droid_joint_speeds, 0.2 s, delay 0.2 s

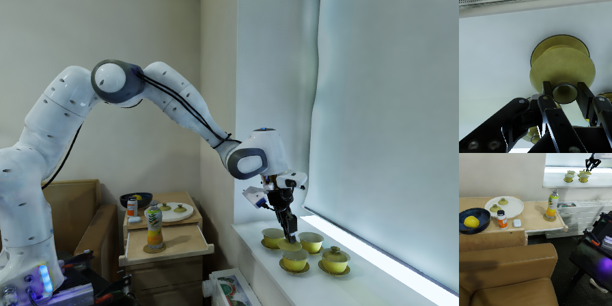R joints -38 35 -5 -100 3 150 -3, 540 -490 190, 17 -17 -97, 67 74 -1, 28. Camera -204 -847 558, 77 62 -13, 62 -78 -1

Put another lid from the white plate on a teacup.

[0.02, -0.01, -0.02, -0.01, 0.01, 0.00, -0.01, 1.00]
